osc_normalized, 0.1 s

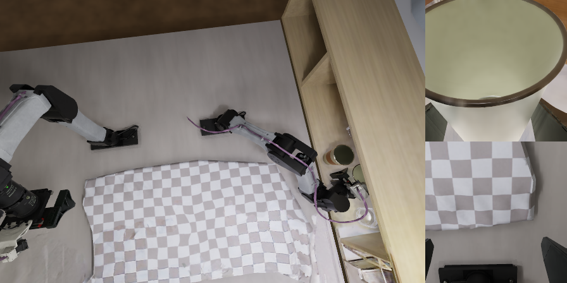R 273 -293 270, 47 0 -88, -1 -100 0, 87. L 306 742 25, -48 88 0, 88 48 -4, 63. Camera 284 163 907, -22 3 -97, 13 99 0

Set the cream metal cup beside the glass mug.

[0.000, 0.000, 0.000, 0.000, 0.000, 0.000, -1.00, 0.024, -0.083, 0.009, -0.003, 0.011, -0.057, -0.30]
